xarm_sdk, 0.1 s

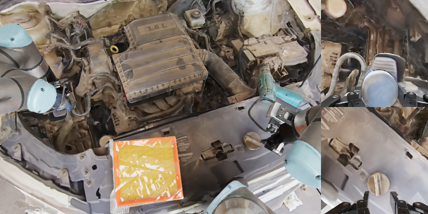R 328 -433 114, 26 9 -96, 84 -52 18, 39. L 500 281 51, 0 0 -100, -41 91 0, 62. Camera 45 -94 761, 52 -1 -86, 0 -100 0
right.set_servo_cartesian([327.9, -433.0, 113.9, 169.3, -11.9, 60.5])
right.set_gripper_position(381)
left.set_servo_cartesian([500.2, 281.2, 51.2, -179.9, -0.2, -156.1])
left.set_gripper_position(602)

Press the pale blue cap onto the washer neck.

right.set_servo_cartesian([327.9, -433.0, 113.8, 169.3, -11.9, 60.5])
right.set_gripper_position(385)
left.set_servo_cartesian([500.6, 281.1, 42.6, -179.9, -0.2, -156.1])
left.set_gripper_position(218)
